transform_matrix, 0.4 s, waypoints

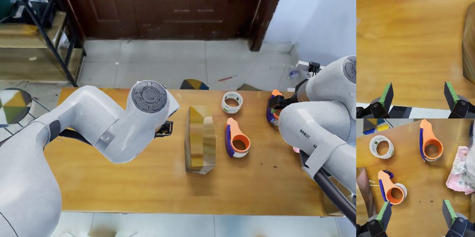R 464 -357 268, 29 -3 -96, -21 -98 -3, 87. L 402 105 243, 24 17 -96, -3 -98 -18, 88. Camera 69 -10 954, 47 1 -88, 2 -100 0
right matrix: 0.935 -0.208 0.286 0.464 -0.209 -0.977 -0.028 -0.357 0.286 -0.034 -0.958 0.268; gripper: 0.087
left matrix: 0.969 -0.026 0.244 0.402 -0.069 -0.983 0.168 0.105 0.236 -0.180 -0.955 0.243; gripper: 0.088

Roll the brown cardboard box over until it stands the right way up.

right matrix: 0.909 -0.086 0.407 0.386 -0.093 -0.996 -0.003 -0.392 0.405 -0.035 -0.913 0.347; gripper: 0.088
left matrix: 0.991 -0.030 0.129 0.430 -0.060 -0.970 0.236 0.007 0.118 -0.242 -0.963 0.190
